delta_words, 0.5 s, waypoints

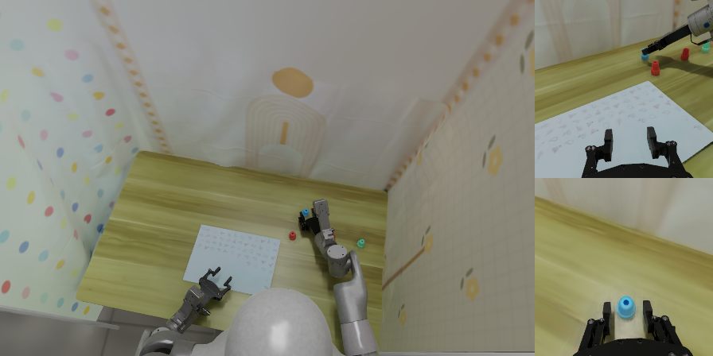R 169 1258 444, -25 57 78, 95 0 30, 37. L -121 1221 219, 60 25 76, 78 0 -62, 42. Camera 1300, 2 91 42, 100 -2 0

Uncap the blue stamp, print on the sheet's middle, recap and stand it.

R left 4 down 6 away 11 tipaway 0 close 5 L tipaway 0 open 1
